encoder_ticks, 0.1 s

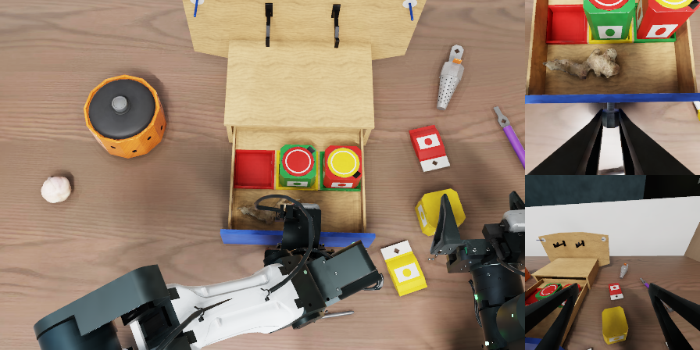R joints -2 1 1 -5 -6 1, 242 -245 193, 100 5 -7, 5 -100 -3, 91. L joints -66 99 48 -25 -27 -60, 203 -4 46, 51 0 -86, -3 -100 -2, 20. Camera 11 34 915, 35 2 -94, 1 -100 -2
2021,2057,2060,1996,1976,2060,91,1293,3178,2593,1762,1737,1371,20

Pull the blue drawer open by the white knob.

2021,2057,2060,1996,1976,2060,91,1293,3177,2591,1764,1738,1371,0
